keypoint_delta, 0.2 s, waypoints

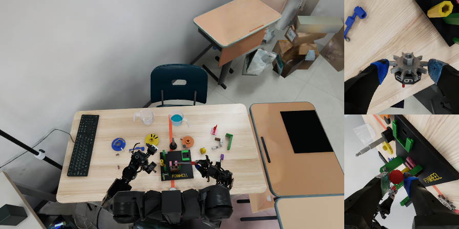R 116 1153 344, -68 51 54, 10 78 -61, 18. L -159 1125 335, 6 98 17, 78 6 -63, 56. Camera 1242, -1 87 50, 100 2 0

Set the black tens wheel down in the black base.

R500500500501511491499489508 L555476513480501487525503493
